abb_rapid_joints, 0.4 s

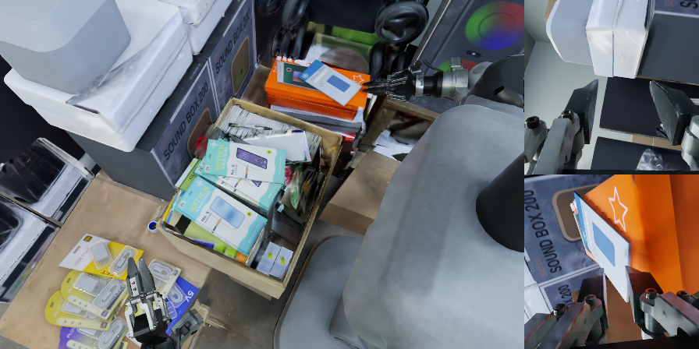R joints -154 51 70 104 138 -30 -37, 204 -491 209, 92 22 -33, -35 6 -93, 19. L joints 97 10 -13 -119 26 -5 -59, 414 214 373, 73 -67 13, 4 -15 -99, 45. Camera 173 213 955, 20 -39 -90, -89 -46 0
T_ROB_R: MoveAbsJ [-153.6,50.5,70.0,104.0,138.1,-30.2,-36.5], vmax, fine, tool0;
T_ROB_R: g_MoveTo 19.4;
T_ROB_L: MoveAbsJ [97.2,10.3,-13.2,-118.8,25.8,-4.8,-58.9], vmax, fine, tool0;
T_ROB_L: g_MoveTo 44.9;

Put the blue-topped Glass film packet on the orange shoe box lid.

T_ROB_R: MoveAbsJ [-164.0,55.7,80.5,110.5,142.4,-34.8,-35.1], vmax, fine, tool0;
T_ROB_R: g_MoveTo 44.7;
T_ROB_L: g_MoveTo 45.1;
